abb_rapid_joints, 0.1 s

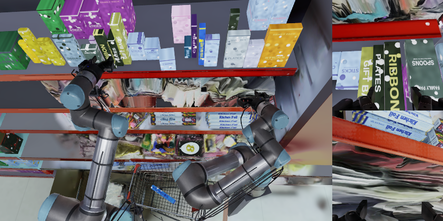R joints 11 -150 127 -85 -34 -67, 374 -445 421, 85 -1 -53, 2 100 0, 88. L joints 53 -97 65 -124 -77 -4, 560 204 784, 85 -36 -38, 39 92 2, 63. Camera -240 79 1556, 51 -6 -86, -29 -95 -10
T_ROB_R: MoveAbsJ [11.5,-150.4,126.6,-85.3,-34.3,-67.5], vmax, fine, tool0;
T_ROB_R: g_MoveTo 87.6;
T_ROB_L: MoveAbsJ [53.3,-97.2,64.9,-124.4,-77.4,-4.3], vmax, fine, tool0;
T_ROB_L: g_MoveTo 62.7;

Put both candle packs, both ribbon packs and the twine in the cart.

T_ROB_L: MoveAbsJ [53.3,-94.9,61.2,-125.6,-76.0,-5.2], vmax, fine, tool0;
T_ROB_L: g_MoveTo 62.9;
